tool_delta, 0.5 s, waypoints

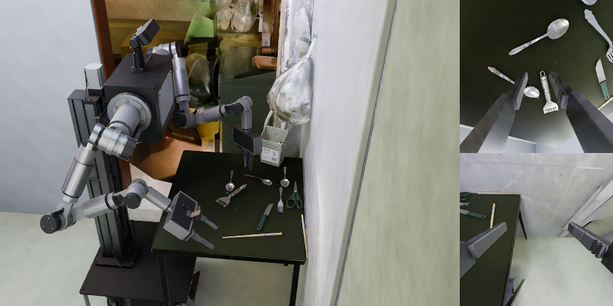R -59 1140 1160, 77 62 -11, -11 -4 -99, 92. L 81 1227 1689, 4 99 -10, 57 -11 -82, 32. Camera 1322, 0 56 83, 100 0 0

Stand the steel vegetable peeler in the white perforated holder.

R497500501500500500500 L462517523508484478501
